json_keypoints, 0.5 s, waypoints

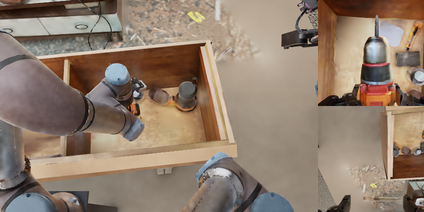R 378 -367 829, 49 -1 -87, -1 100 -1, 88. L 428 121 299, -1 0 -100, 99 15 -1, 59. Camera 10 -33 1312, 40 2 -92, 0 -100 -2
{"right": {"points": [319.0, -366.2, 933.7, 378.8, -420.9, 830.1, 377.8, -313.4, 828.6]}, "left": {"points": [429.7, 120.1, 418.7, 467.3, 126.7, 298.2, 389.2, 114.7, 299.2]}}

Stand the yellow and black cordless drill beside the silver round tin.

{"left": {"points": [499.8, 81.9, 373.9, 517.6, 85.4, 253.7, 479.0, 79.5, 254.1]}}
